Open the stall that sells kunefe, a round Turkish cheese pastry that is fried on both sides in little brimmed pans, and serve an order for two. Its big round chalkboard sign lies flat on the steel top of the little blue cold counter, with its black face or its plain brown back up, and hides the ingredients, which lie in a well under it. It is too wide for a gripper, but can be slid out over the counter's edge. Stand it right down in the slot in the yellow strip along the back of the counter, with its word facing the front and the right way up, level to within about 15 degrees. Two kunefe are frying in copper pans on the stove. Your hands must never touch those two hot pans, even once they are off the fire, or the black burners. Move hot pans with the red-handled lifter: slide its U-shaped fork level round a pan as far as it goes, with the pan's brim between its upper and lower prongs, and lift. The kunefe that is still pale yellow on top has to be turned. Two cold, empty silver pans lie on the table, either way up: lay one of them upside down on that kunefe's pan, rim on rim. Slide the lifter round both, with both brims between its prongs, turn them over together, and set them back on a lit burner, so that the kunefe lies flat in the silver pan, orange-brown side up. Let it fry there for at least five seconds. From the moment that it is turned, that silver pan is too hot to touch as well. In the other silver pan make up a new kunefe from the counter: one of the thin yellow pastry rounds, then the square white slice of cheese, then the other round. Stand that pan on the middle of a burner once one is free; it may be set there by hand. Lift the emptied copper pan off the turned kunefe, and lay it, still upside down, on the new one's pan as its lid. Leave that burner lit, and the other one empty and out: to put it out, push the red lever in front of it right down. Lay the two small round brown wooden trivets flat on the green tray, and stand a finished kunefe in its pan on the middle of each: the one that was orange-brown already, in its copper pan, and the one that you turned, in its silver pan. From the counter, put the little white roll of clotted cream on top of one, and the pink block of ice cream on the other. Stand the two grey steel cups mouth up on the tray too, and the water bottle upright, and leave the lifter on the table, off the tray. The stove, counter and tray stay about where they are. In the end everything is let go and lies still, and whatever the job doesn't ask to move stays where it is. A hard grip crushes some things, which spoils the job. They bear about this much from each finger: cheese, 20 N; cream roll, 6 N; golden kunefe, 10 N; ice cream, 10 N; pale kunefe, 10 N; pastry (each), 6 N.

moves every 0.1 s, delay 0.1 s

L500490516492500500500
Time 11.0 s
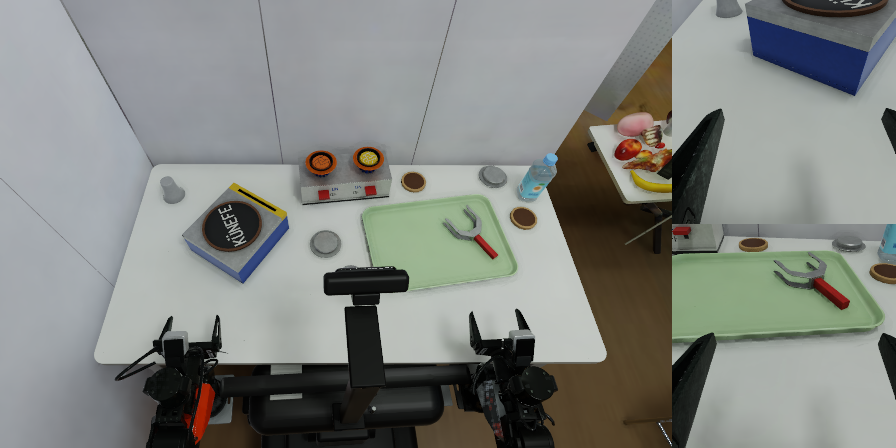C558 R594709325498506600600499502094 L429714324494513599600502506095

L500479532484500499500
L500483541480500499500
L500491544480501500500
L499497541482501500500
L495500539483503500500
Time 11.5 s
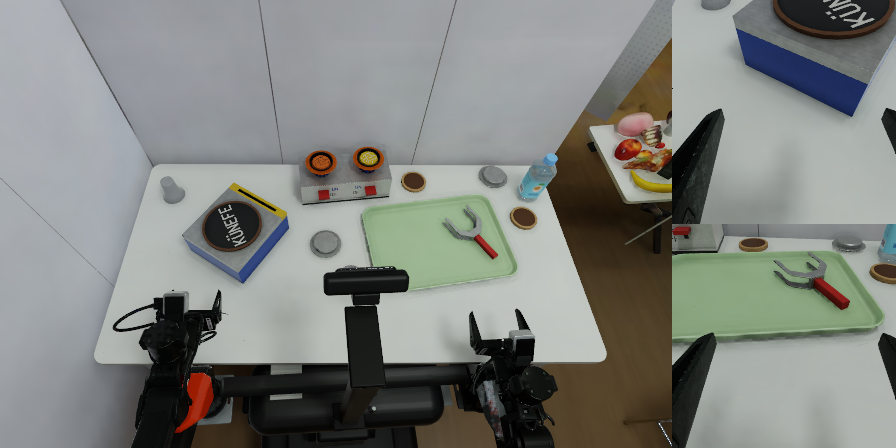C558 R594709325498506600600499502094 L429707339495536593600502505095

L500499538484508500500
L495501527488503499500
L499501526488507499494
L499499528487511500494
L498496536485512500500
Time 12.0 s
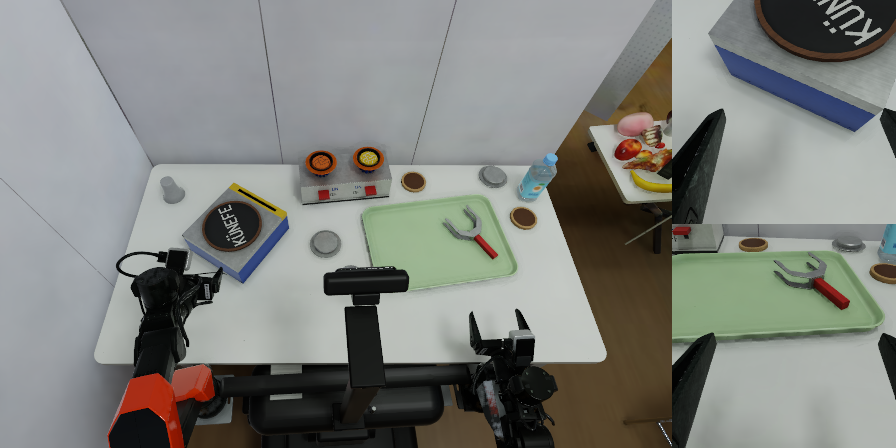C558 R594709325498506600600499502094 L430705353509553584599503487090

L498498537484512499500
L498498537484513499500
L498497537484513499500
L498497538484513499500
L498498538484513500500
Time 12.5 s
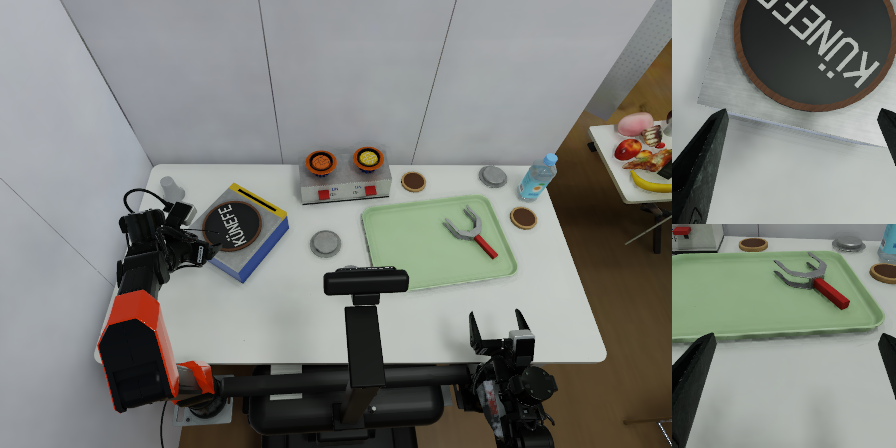C558 R594709325498506600600499502094 L430702369527572564593497464089

L499499536485512500500
L500500532487511499500
L501501525490508499500
L502505521492506499500
L504507517494505499500
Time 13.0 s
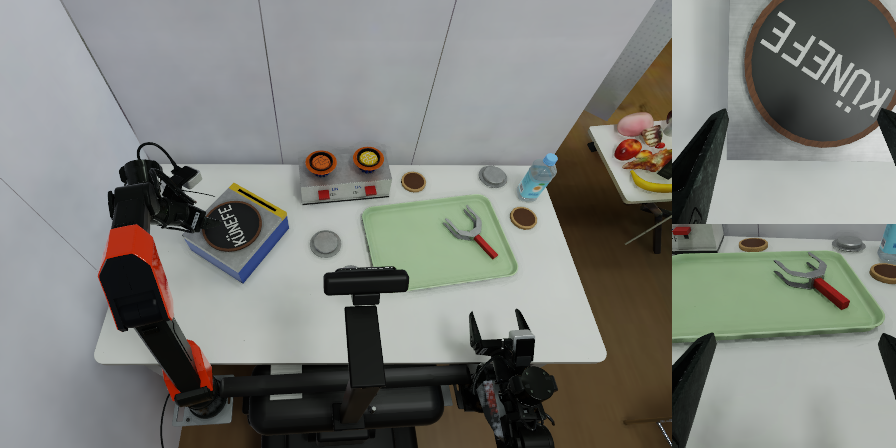C558 R594709325498506600600499502094 L429701382536582544586489450089

L503507514496504499500
L503505509497503499500
L503505506
L504506504
L504507503
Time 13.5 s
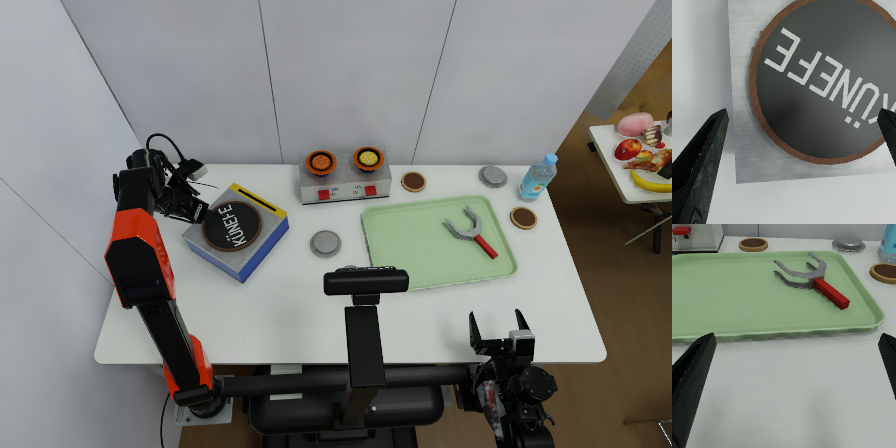C558 R594709325498506600600499502094 L430704386538584539584486447089

L504506503
L504506503
L504505503
L502504502
L501502501
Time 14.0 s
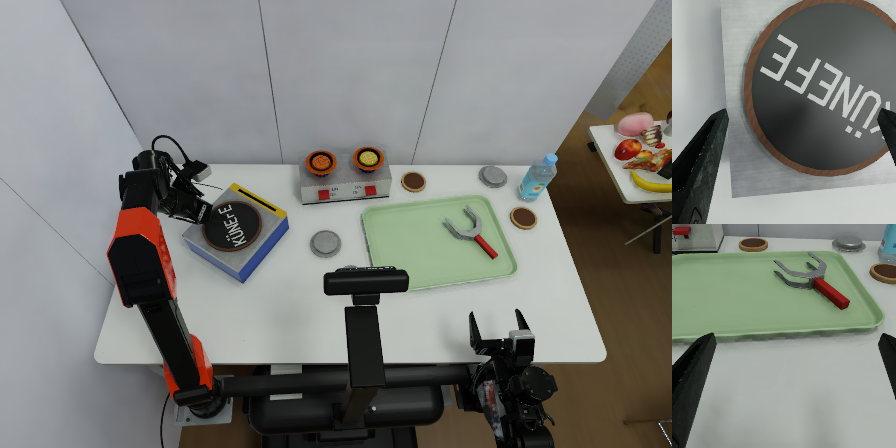C558 R594709325498506600600499502094 L431706387539584539583486446089

hold
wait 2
R500487508 L502505502
R500474515 L503509503
R500468520 L503512503
R500478515 L502509502
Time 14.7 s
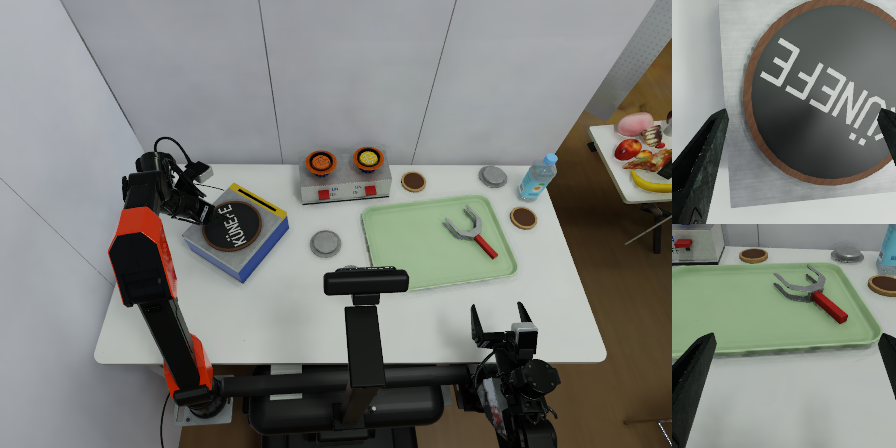C558 R594701329498505600600498502094 L432708388539583539583486446089

R500480518 L502509502
R500477523 L502509502
R501474528 L502510503
R501483521 L502508502
R497484522499500499500 L502507502
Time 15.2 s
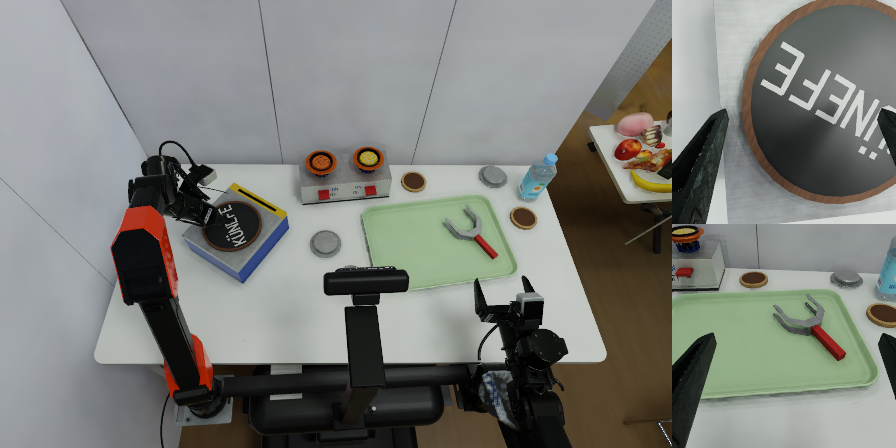C558 R594690339498506600600499502094 L433712389539583539583486446089

R494481526500499498500 L501507502
R485480529500494497500 L501507502
R482483522501498493500 L501506501
R471484515503496490500 L501504501
R461486510503491491500 L501503501
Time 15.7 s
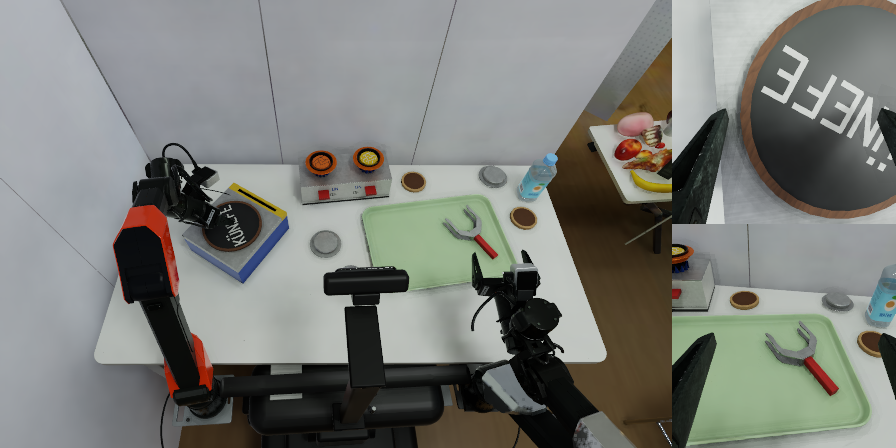C558 R588681348498503600599489502094 L433715390539583539583486446089

R461489508503493490500 L505502497
R461490505503494488500 L509502494
R458492504503493488500 L512500491
R459493504504494488460 L513499490
R458495505504494487460 L513499490
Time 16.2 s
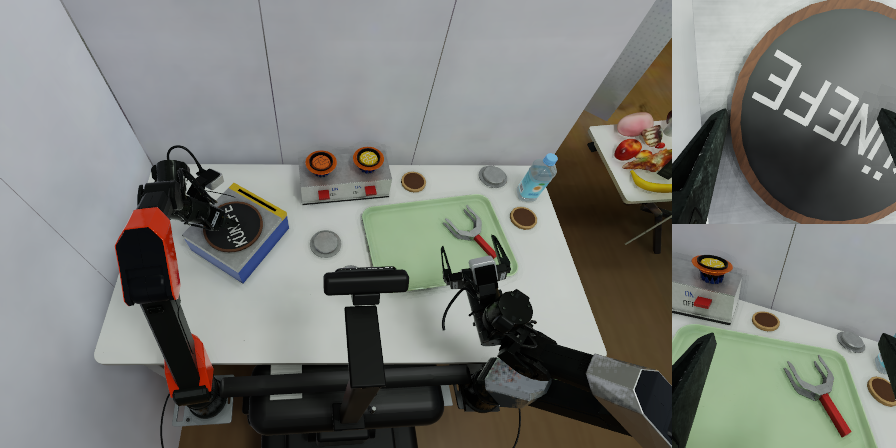C558 R571675350489496599595469509081 L437716388539583539584486447089

R460498504503494487460 L513499490
R460500504503495487472 L512499491
R460500504504495487484 L512498492
R461502504503495488494 L511498492
R461504504503495488500 L509498493
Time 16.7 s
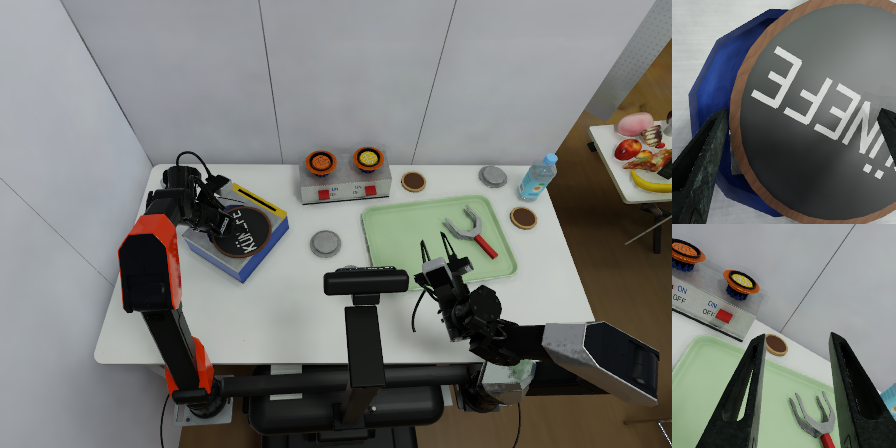C558 R552675351479492598584448514034 L443716384539584538583485447089

R460505504504495487500 L507497494
R461506504504495487500 L507497496
R461509504504495488500 L501490498501499501500
R461510503504496488500 L495484499502498501500
R460512503503496487500 L491479500502498500500
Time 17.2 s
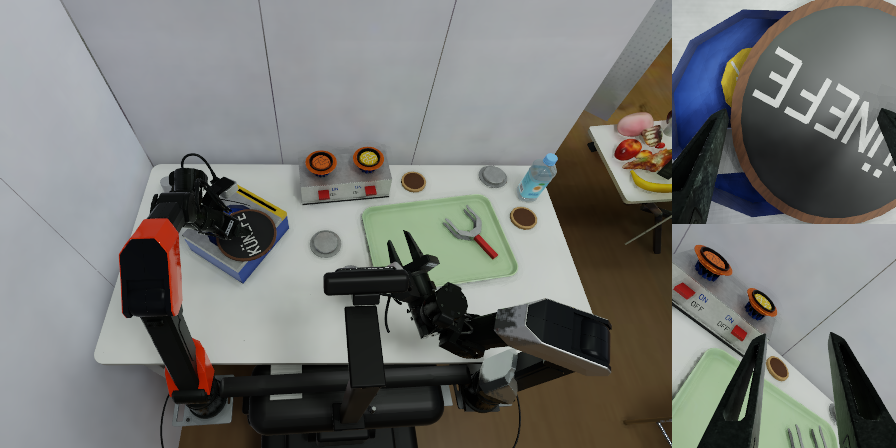C558 R535677353471490595570430514034 L445714383539584539584486447089

R460514503503495487500 L486479497504495501500
R461514503504495488500 L481481494505491501500
R461516503504495488500 L479480490506490501500
R474511502502497492500 L485486493505494501500
R476512502502497493500 L485486492505493501500
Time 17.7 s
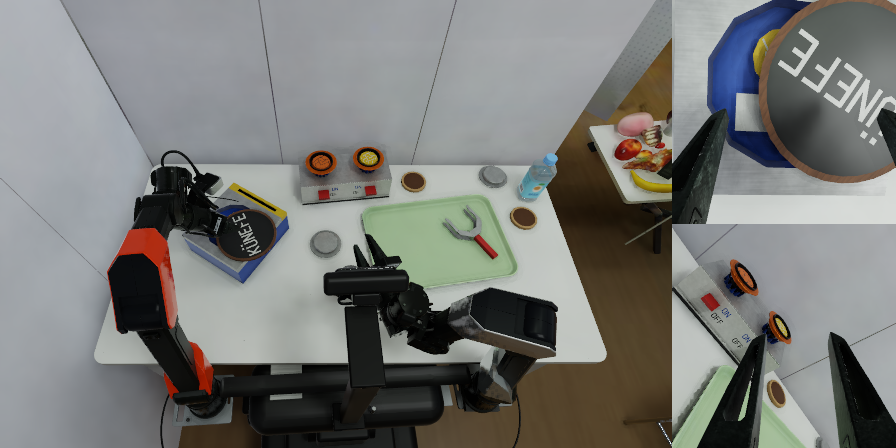C558 R518684354462491592553416514034 L438706380533582547589490455089

R471513502504496491500 L481486490506490501500
R464520503504495488500 L476483487507488502500
R473517502502497491500 L484485490506492502500
R475515501502497492500 L484485490506492501500
R471517501503496491500 L481485489506491501500
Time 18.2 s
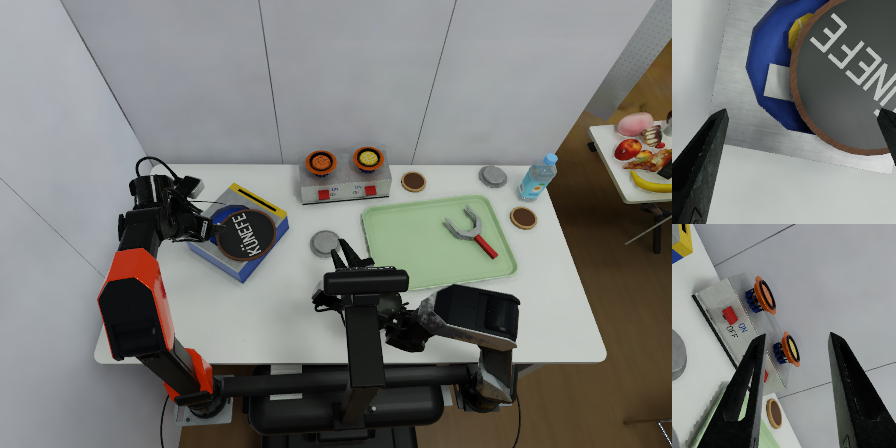C558 R506689355456492589540409511034 L430701376525578557594494467089

R465522502504496489500 L477483487506489501500
R474519502502497492500 L484486490506492501500
R475519501502497493500 L483486490506491502500
R473519502503497491500 L480486488506490502500
R467525502504496489500 L477483487507489502500
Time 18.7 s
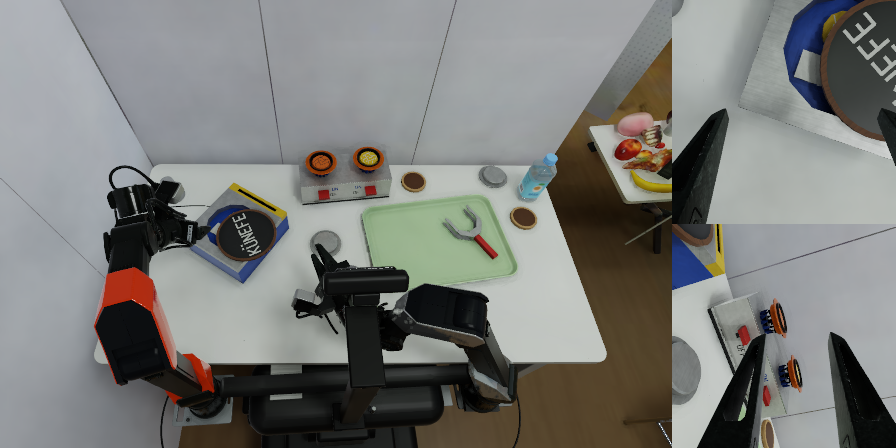C558 R493697355450493586525403507034 L421695371514574566598498482089

R476521501502497492500 L483486490505492501500
R477522501502497492500 L492492495503496501500
R474523501503496491500 L498497498
R470526501503496490500 L499498499
R477523500502497492500 L500498499
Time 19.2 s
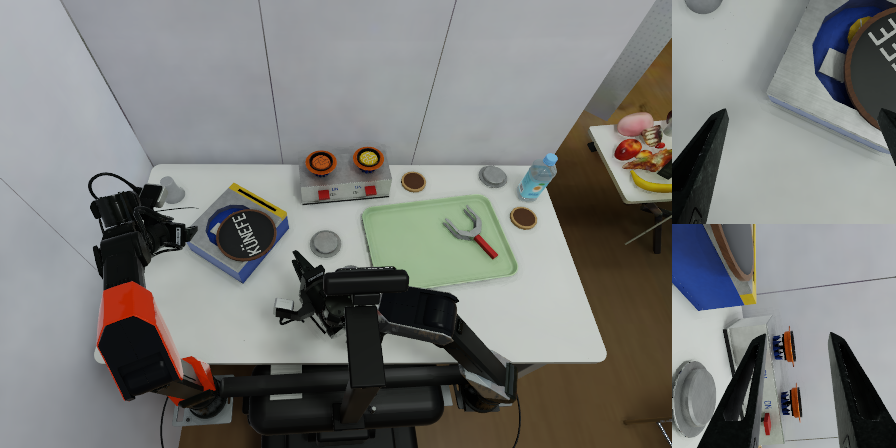C558 R481708356445497583509400502034 L417692368508571570599500489089

R480518502501498494500 L500498499
R482515503501498495500
R483512503502498496500
R487513503501499496500
R489511503501499497500
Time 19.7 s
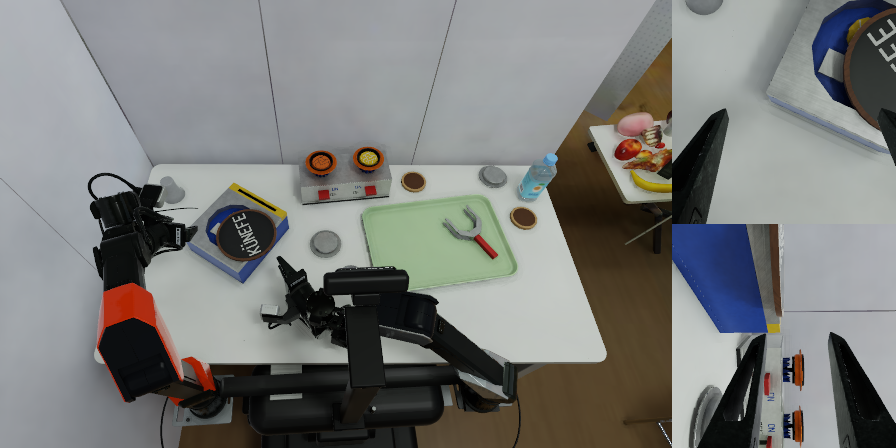C558 R473715357442499582501400500034 L417692368508571570599500489089

R491506504
R493504505
R494503506
R495503508500500499500
R497502506
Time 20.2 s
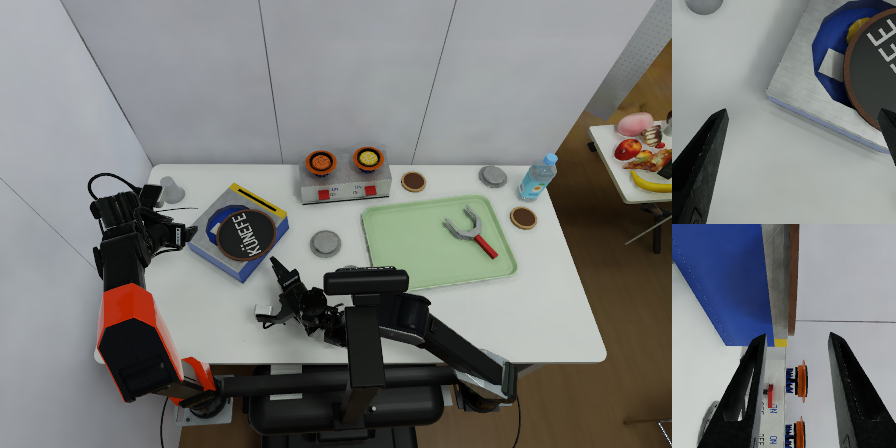C558 R469716359441499581500400499034 L417692368508571570599500489089

R498502505
R497501505
R498501504
R499501502
hold
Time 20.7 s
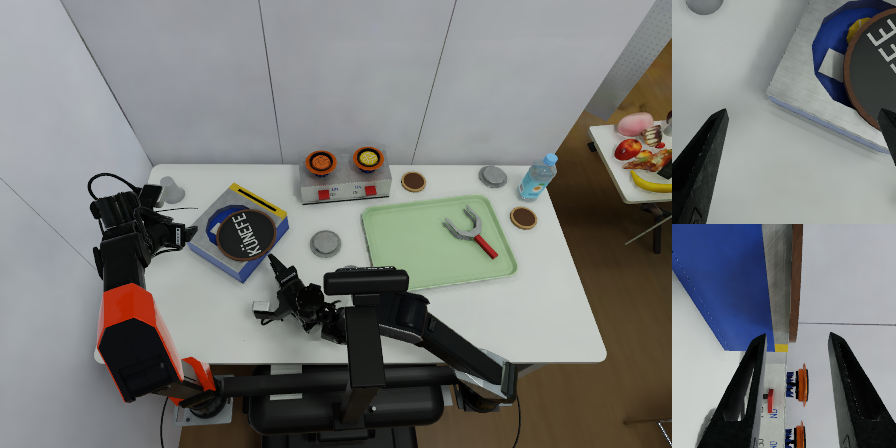C558 R468716360441500581500400499034 L417692368508571570599500489089

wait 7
R492501512
R485501521
R489500520
R492500515
R491500512
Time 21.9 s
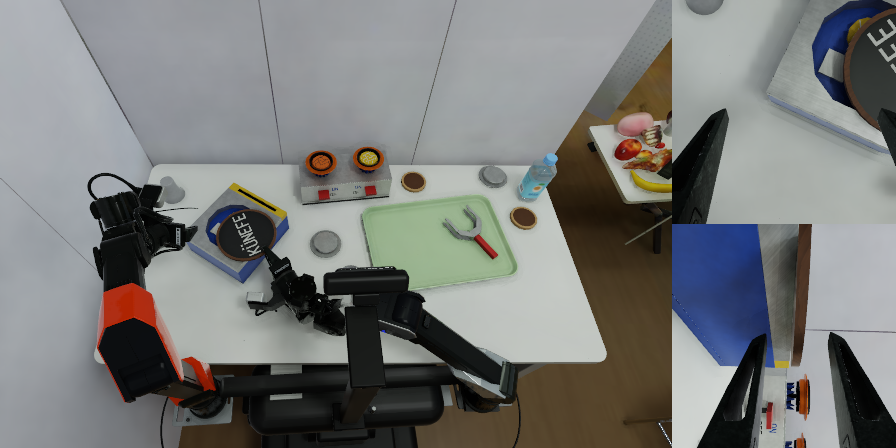C558 R464717367441500581499400499034 L417692368508571570599500489089

R492500509
R496501508
R498500504500500500467
R499499501500500500467
R500499501500500500481
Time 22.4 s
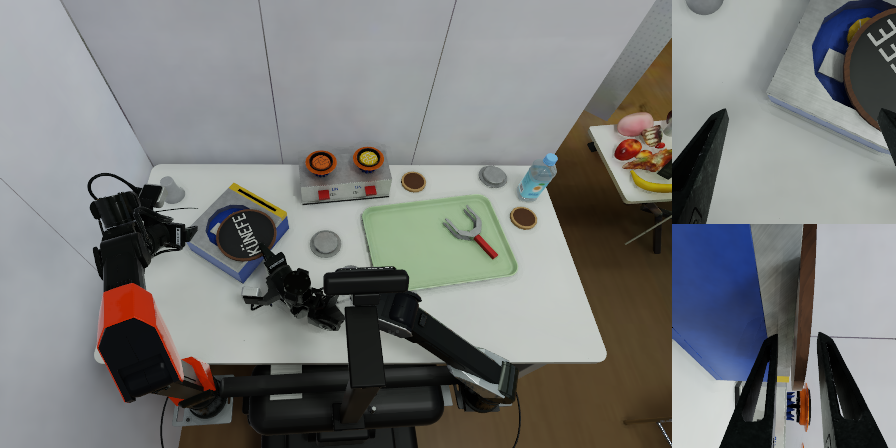C558 R461716369441499581500400499005 L417692368508571570599500489089

R500501500
hold
hold
R501488500
R500476500
R500479500
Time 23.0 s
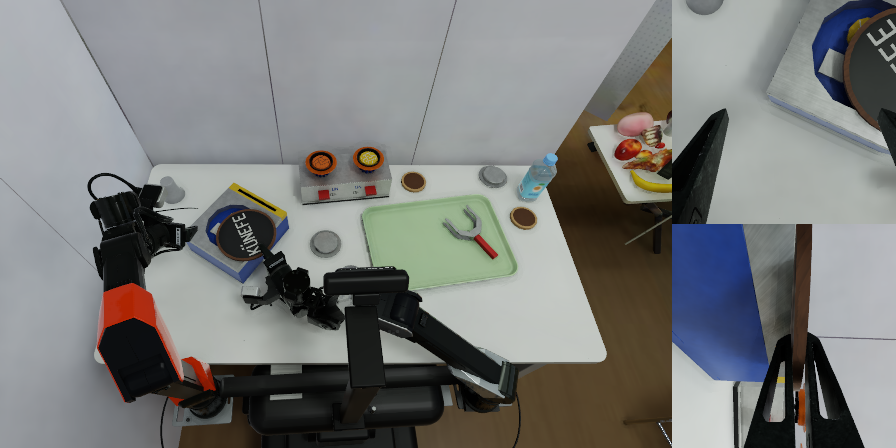C558 R461716369441502581496400500005 L417692368508571570599500489089

R500483500
R500491500
R500495500
R500495500
R500496500
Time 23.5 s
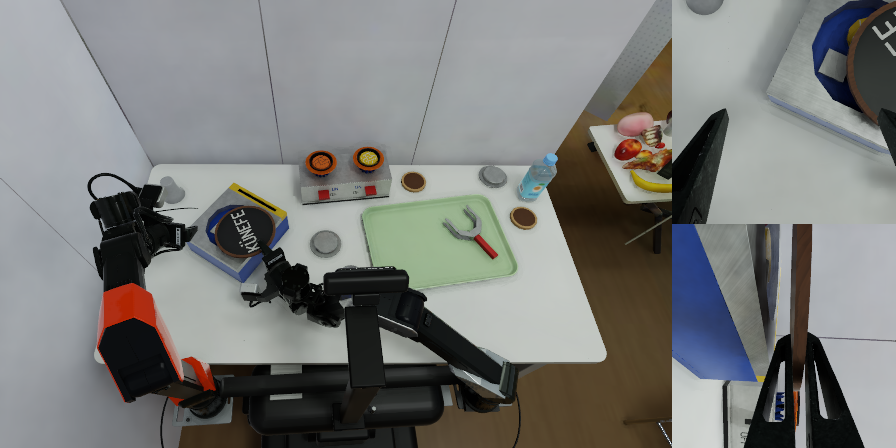C558 R461712370441501581498400500005 L417692368508571570599500489089

R500497500
R500498500
hold
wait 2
R512493506500497500496 L507499501503502503500
R524487512500493500496 L514498501505504507500
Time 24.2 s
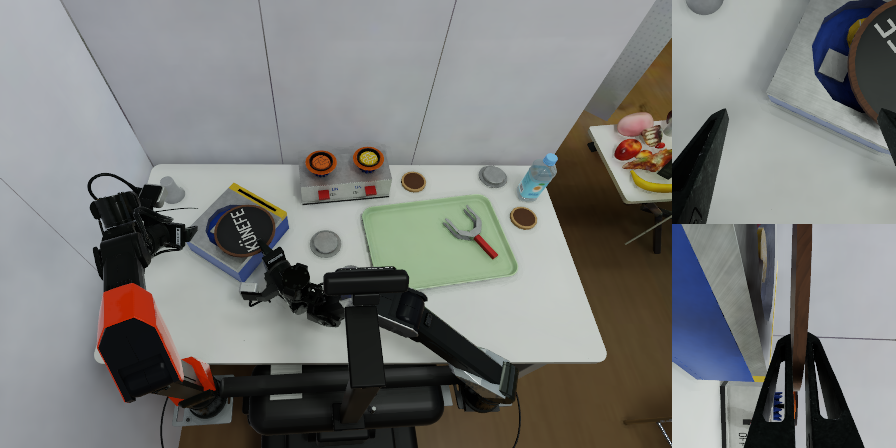C558 R461711369439500579499400500005 L417692368506570571599502489089

R535482519500493500496 L522497500507507509500
R528486516500496500496 L518497500505506506500
R525488512500496500496 L517497500505505506500
R525489511499493500496 L518497501506505508500
R532486516499493500496 L523497500507507508500
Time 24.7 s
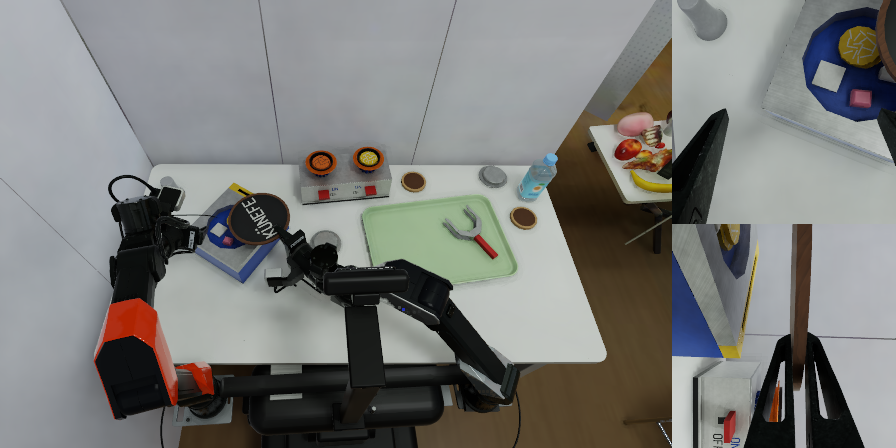C558 R474704376429501570499400499006 L424691369502564577597517483089

R528487516500496500496 L518497499505506506500
R526487513500495500496 L517497500505506506460
R526488511499493499496 L519497501506506508460
R533487516499493499496 L523497500507507509463
R526489515500496500496 L518498499505506506482
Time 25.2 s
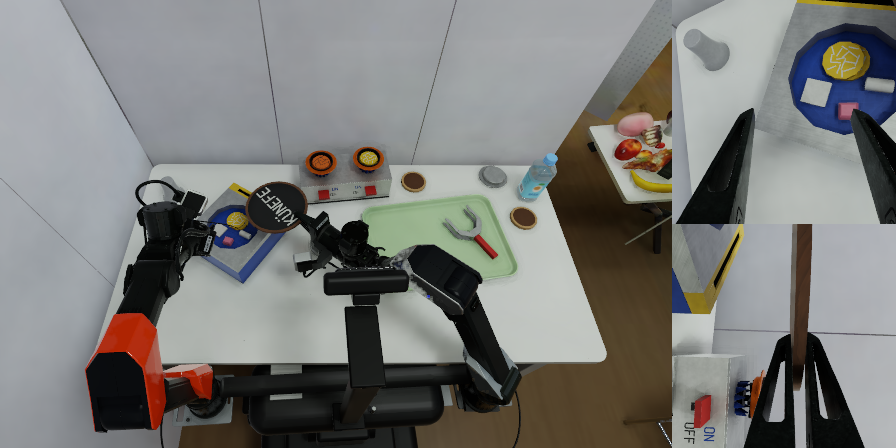C558 R487697383421501561499400499006 L432689370500556583592532478046

R525489513500496500496 L517498500505506506493
R525490512499493499496 L518498501506506508500
R533486517499493500496 L523498500506507508500
R526489515499496500496 L518498499504506506500
R524488513499496500496 L518498500505506506500
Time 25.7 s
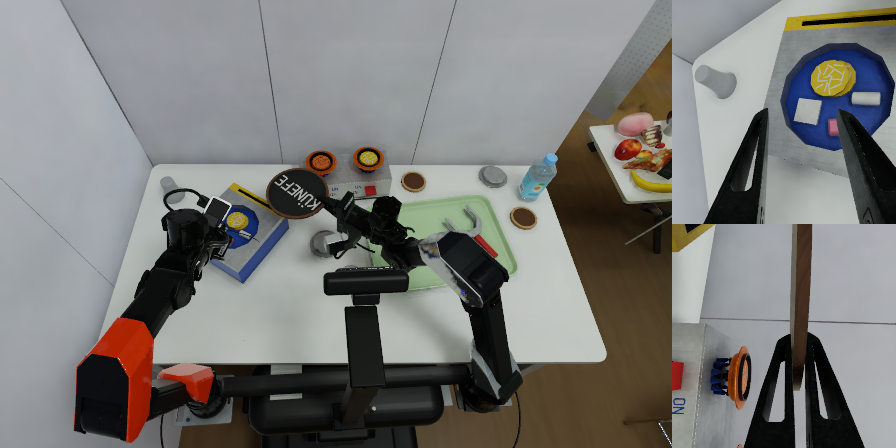C558 R500691391415500553499400499006 L440688371501549587585545473040

R525488512499493500496 L518497501506506508500
R533484518500493500496 L522498500506507509500
R526488515500496500496 L517499500504505506500
R523488514500496500496 L518500500504506506500
R524488513499493500496 L519499501505506508500
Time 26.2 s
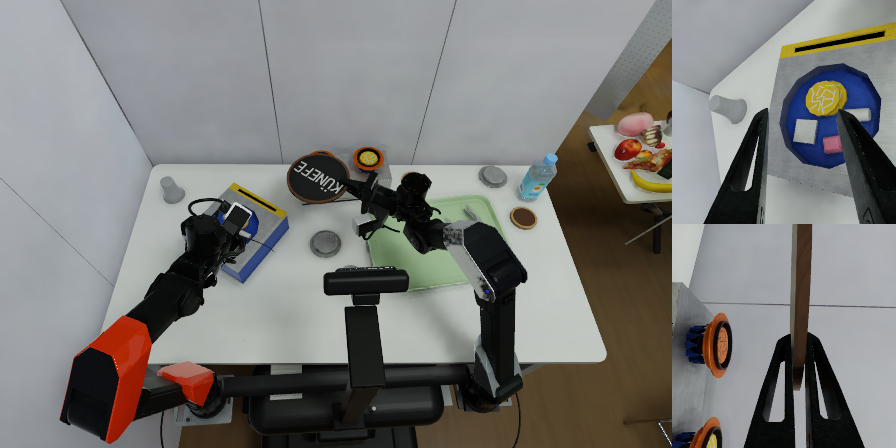C558 R510685396409500541499400500006 L447686371502540591576558472040

R532485518499493500496 L523500501506507509500
R525490515499496500496 L518502501504506506500
R511497508 L522501501505507509500
R500503502 L528498502508508513500
R499505501 L536499502509510514500
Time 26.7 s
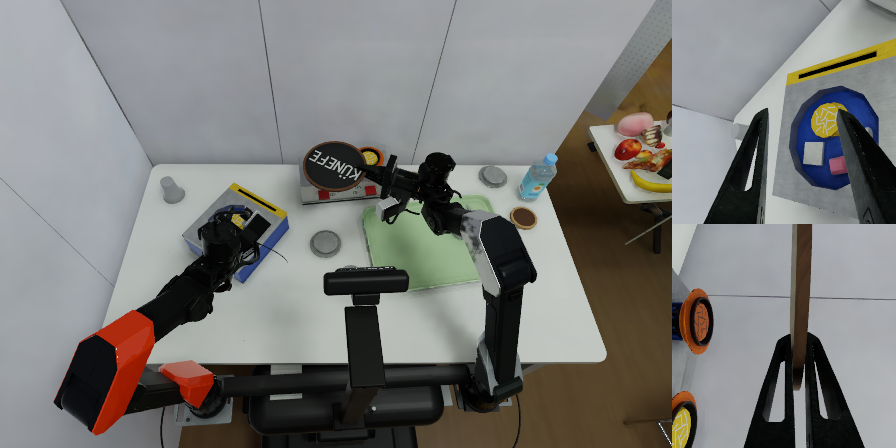C558 R520679401407499536500400499006 L457683372506529595562574474040

R499505500 L537501502509510514500
R499505500 L537501501509511515500
R499505500 L537501501509511515500
R499504500 L536501501510510515500
R499503500 L536501502510509515500
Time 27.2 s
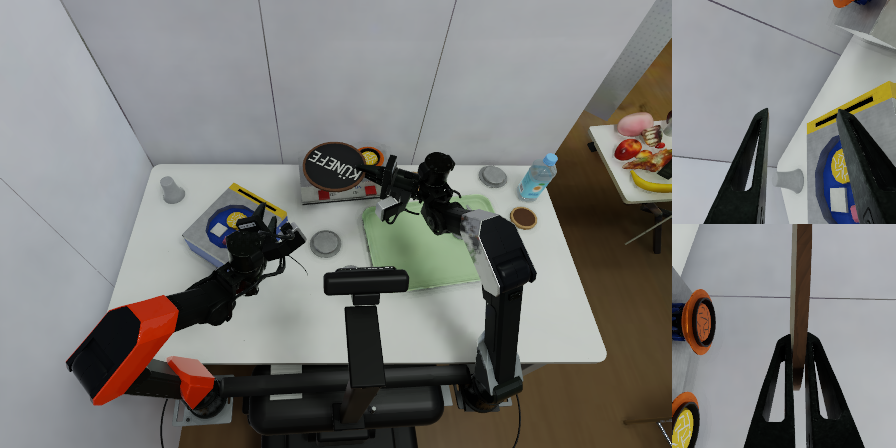C558 R520680401407500536500400500006 L473680373516514598537591481040

L536502502509510515500
L537502502509510515500
L536502501509509514500
L534502501508509513500
L525503501505507509500
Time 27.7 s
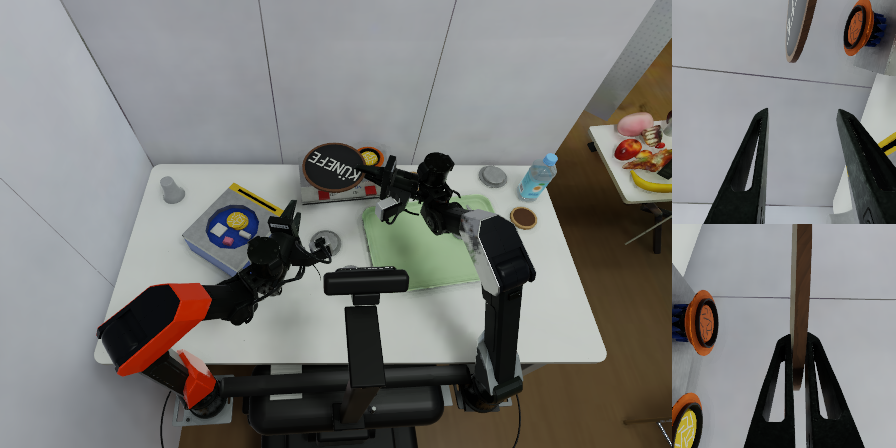C558 R519680401407500536500400500006 L488679374527503596510599494040

L520502503504505506500
L518500504504505506500
L517501504503505506500
L513502503502503504500
L509501505
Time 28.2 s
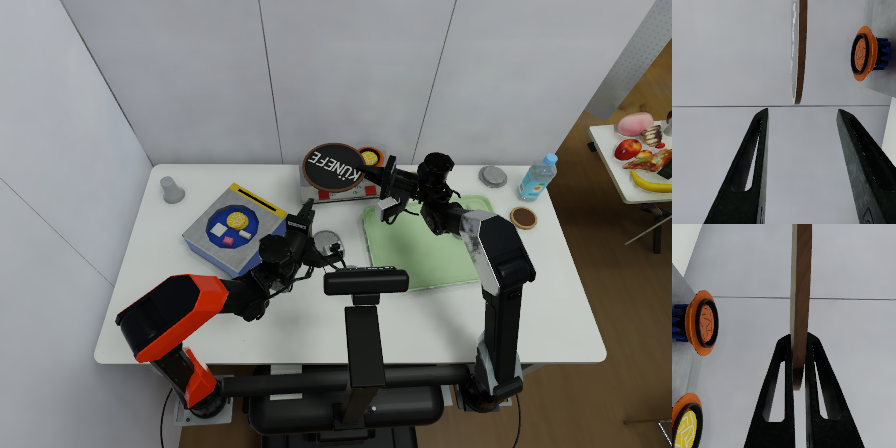C558 R519680401407500536500400500006 L495679376533501595501600499040

L508501506
L507501507
L506502506
L505503506
L505503506
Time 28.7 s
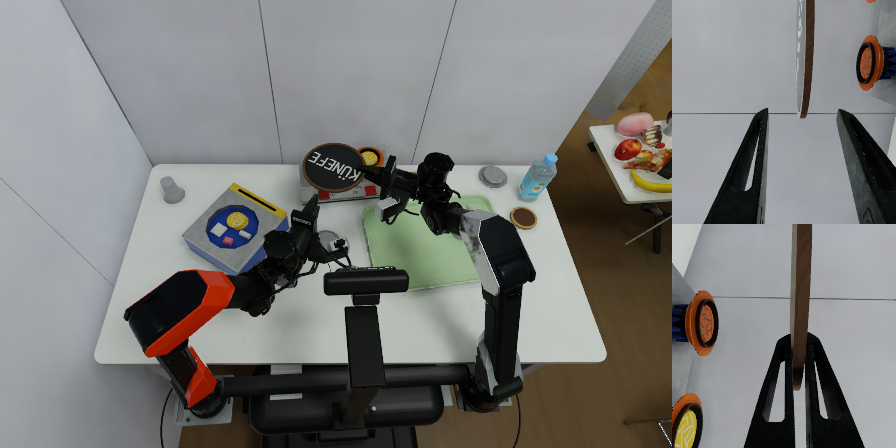C558 R519680401407500536500400500006 L497678378533499594501600500040

L503502504
L502502502
L502502501
L502502501
L502502501
L502502501
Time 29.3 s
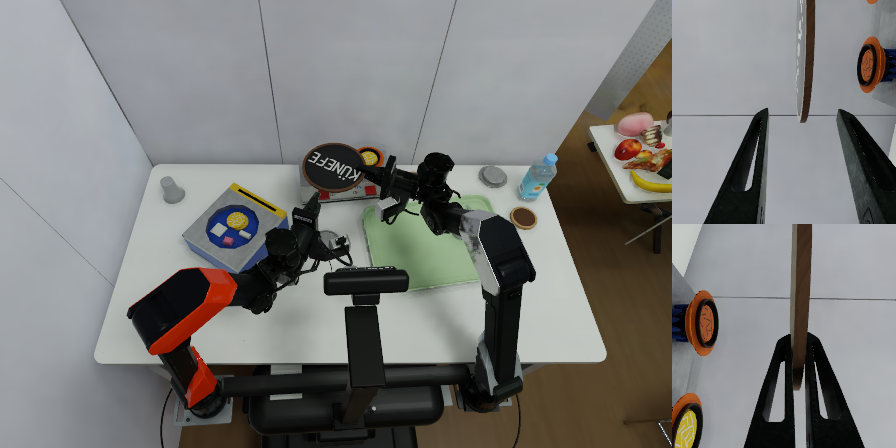C558 R519680401407500536500400500006 L497678379533499594501600500040

L502502500
hold
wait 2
L504502509
L507503516
L507505519
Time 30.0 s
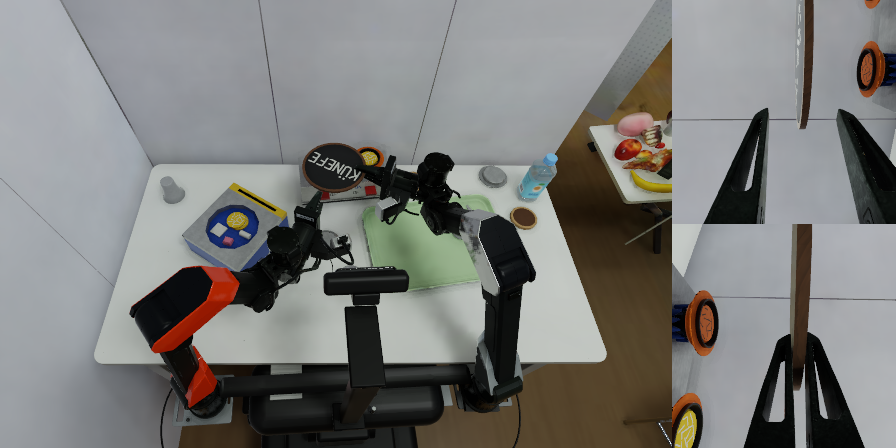C558 R519680401407500536500400500006 L499679382534499594501600500040

L506506516499500501500
L504504511
L503503509
L503502508
L503502508
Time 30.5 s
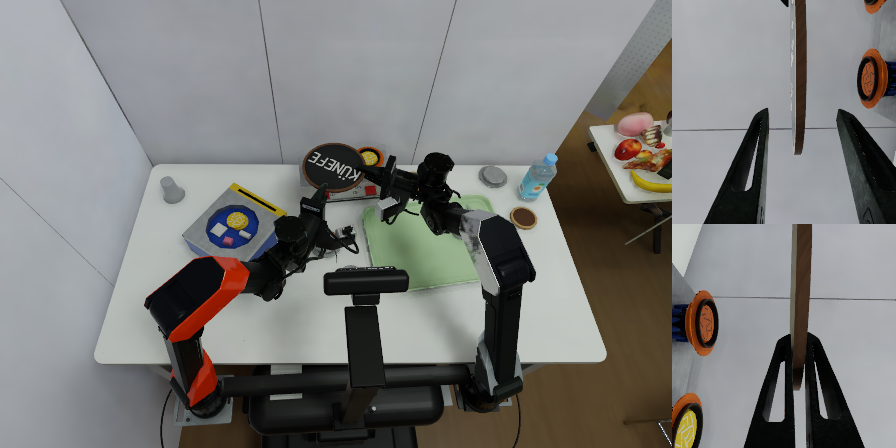C558 R519680401407500536500400500006 L501680387534500594500600500040

L502502508
L502502507
L502502506
L502502505
L501501504500500500460
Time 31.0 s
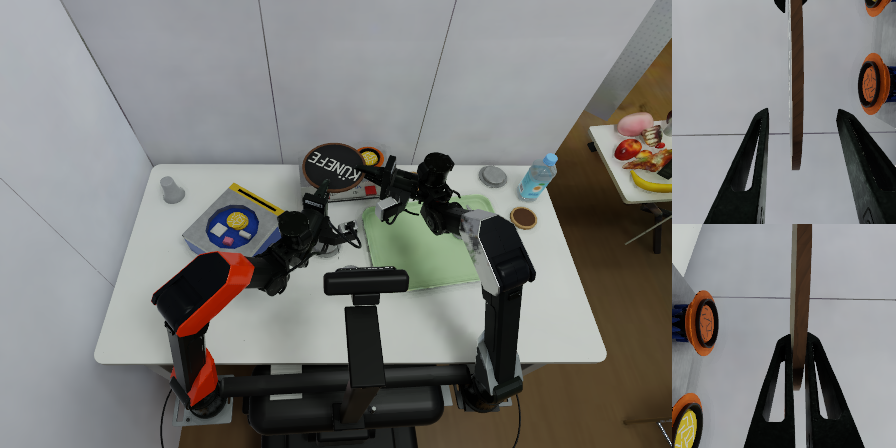C558 R519680401407500536500400500006 L502681390534500594500600500040

L500500502500500500460
L499500501500500500475
L499501500500500500494
L499500500500500500495
L499501500500500500495
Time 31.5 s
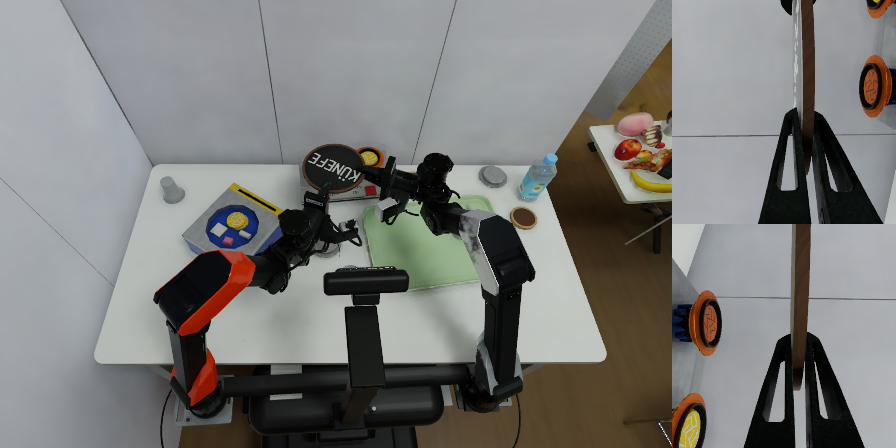C558 R519681401407501536500400501006 L503681391534500594501600500006

hold
hold
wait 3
R501499500500500500522
R500499500500500500522
R500499500501500500517
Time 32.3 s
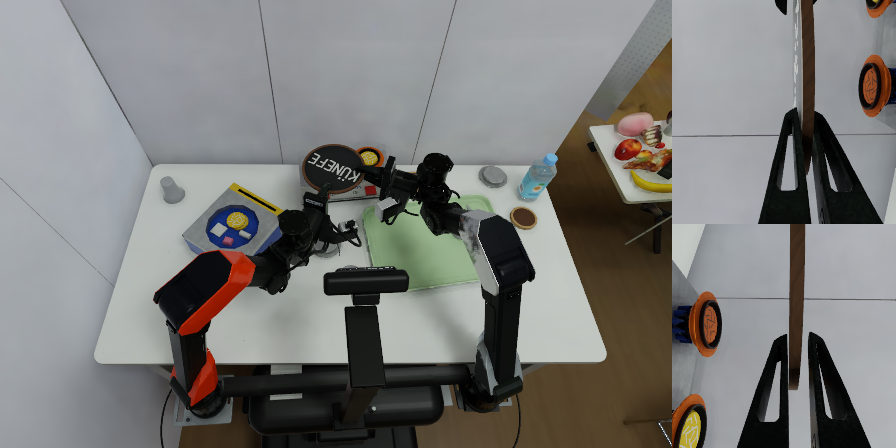C558 R519680401406500535500400501024 L502682391534501594500600499006

L501498500
R500503501
R500502500
hold
R514501494
R527501488
R524500491
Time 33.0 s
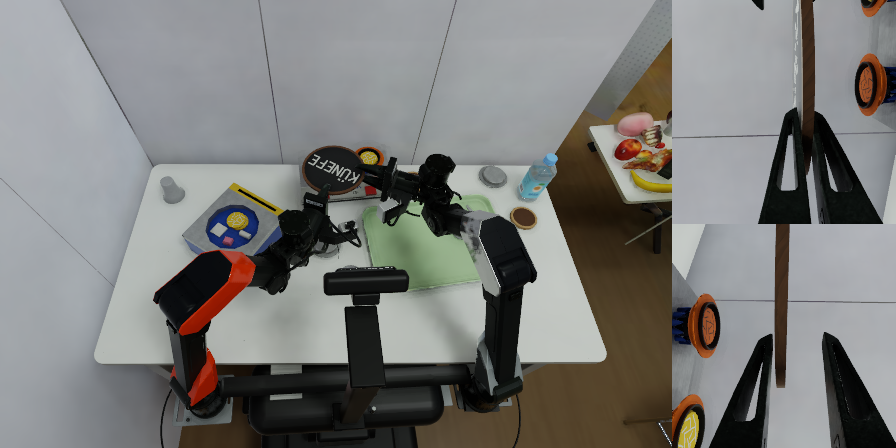C558 R523681399406500534500400501027 L502682391534501594499600499006

R519499488500504500512
R515501484500504500512
R516502483500504500508
R513500489500503500500
R508502490500504500500 L499500500497500494495
